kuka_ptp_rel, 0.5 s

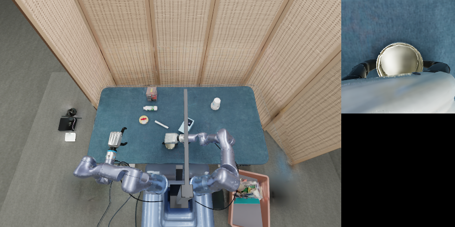R joints 70 -102 11 -61 -132 28 19, 321 57 24, -14 1 -99, 6 100 0, 74, tips -1 85 131, -10 145 143, -21 78 98, -34 85 78, -49 82 69. L joints -16 -67 15 -97 81 100 7, 315 366 200, 47 -40 -79, 86 1 51, 89, tips -11 74 138, -1 150 141, 12 80 93, 28 85 80, 45 83 72. Camera -127 32 1411, 46 2 -89, 2 -100 -1

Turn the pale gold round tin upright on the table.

R: PTP_REL {A1 0.06, A2 -1.16, A3 -0.56, A4 2.02, A5 -0.21, A6 0.87, A7 0.40}
R: GRIP(96.3)
R: SET_thumb({thumb_x -0.5, thumb_y -3.9, thumb_z 3.3})
R: SET_index({index_x 0.7, index_y 6.6, index_z -1.1})
L: GRIP(96.0)
